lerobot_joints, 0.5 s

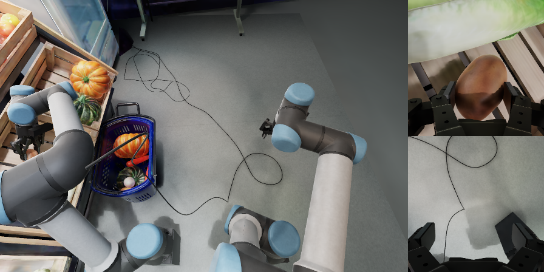R joints -204 -117 115 -90 -90 18, 333 -249 630, 3 -2 -100, -66 -75 -1, 85. L joints -145 -63 75 -82 -60 134, 344 800 543, -53 25 -81, -80 18 57, 51. Camera -96 24 1362, 54 1 -84, -1 -100 -2
{"right_j1.pos": -204.0, "right_j2.pos": -117.3, "right_j3.pos": 115.3, "right_j4.pos": -90.2, "right_j5.pos": -90.0, "right_j6.pos": 17.6, "right_grip.pos": 100, "left_j1.pos": -145.4, "left_j2.pos": -63.2, "left_j3.pos": 75.4, "left_j4.pos": -82.4, "left_j5.pos": -60.0, "left_j6.pos": 134.3, "left_grip.pos": 60}

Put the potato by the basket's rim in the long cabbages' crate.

{"right_j1.pos": -204.0, "right_j2.pos": -117.3, "right_j3.pos": 115.3, "right_j4.pos": -90.2, "right_j5.pos": -90.0, "right_j6.pos": 17.6, "right_grip.pos": 100, "left_j1.pos": -144.8, "left_j2.pos": -62.6, "left_j3.pos": 78.1, "left_j4.pos": -86.0, "left_j5.pos": -59.8, "left_j6.pos": 134.9, "left_grip.pos": 14}
